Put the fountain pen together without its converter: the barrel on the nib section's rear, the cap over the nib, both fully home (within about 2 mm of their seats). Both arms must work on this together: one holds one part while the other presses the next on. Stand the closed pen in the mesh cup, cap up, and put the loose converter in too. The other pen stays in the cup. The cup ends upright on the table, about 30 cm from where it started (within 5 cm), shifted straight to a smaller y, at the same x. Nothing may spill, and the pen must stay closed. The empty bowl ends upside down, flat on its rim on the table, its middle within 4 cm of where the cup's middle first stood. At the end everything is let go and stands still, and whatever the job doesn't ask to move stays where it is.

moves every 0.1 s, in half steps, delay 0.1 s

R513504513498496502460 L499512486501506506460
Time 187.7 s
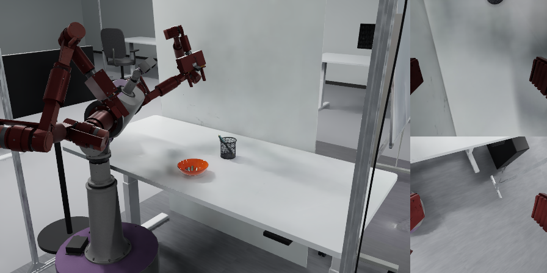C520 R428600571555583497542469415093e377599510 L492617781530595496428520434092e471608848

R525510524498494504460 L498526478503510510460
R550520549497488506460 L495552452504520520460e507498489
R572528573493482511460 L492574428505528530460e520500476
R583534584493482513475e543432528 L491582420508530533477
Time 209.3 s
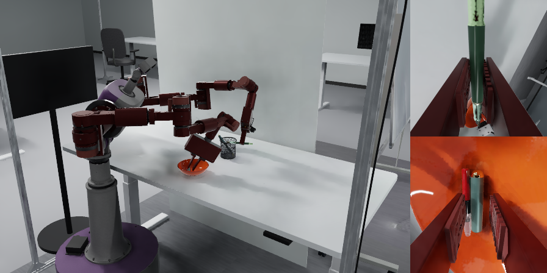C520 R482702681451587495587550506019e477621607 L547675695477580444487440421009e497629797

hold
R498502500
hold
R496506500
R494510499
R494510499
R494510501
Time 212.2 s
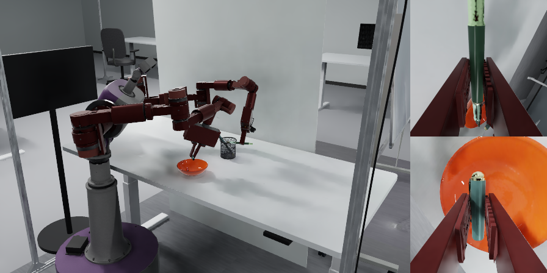C520 R488685686474596507590522538012e476611595 L547675695477580444487440421009e497629797

R535480522538462460490e494496428
R535480522538462460490
R535480522538462460490
R535480522538462460490
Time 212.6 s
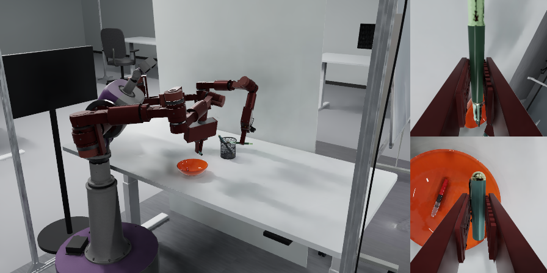C520 R495681692499595532574480564012e474611580 L547675695477580444487440421009e497629797

R533480523536464460490
R533480523538462460490
R533480523538462462490
R532480521538464462490
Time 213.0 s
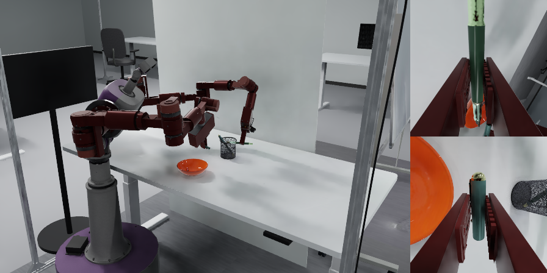C520 R503676697513579559540441570011e471621565 L547675695477580444487440421009e497629797

R531480523538464462490
R538488518531470469490
R546496515524476475490
R549498507513488489490
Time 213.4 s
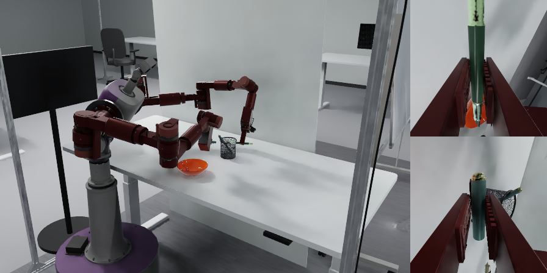C520 R511674701514562577509422562011e468633558 L547675695477580444487440421009e497629797

R548504497
R534502496
R518500498
R508498499
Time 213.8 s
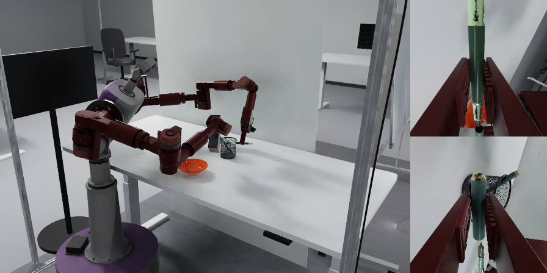C520 R517674700514562578509421561011e469638559 L547675695477580444487440421009e497629797

hold
hold
hold
R504500500
R506502501
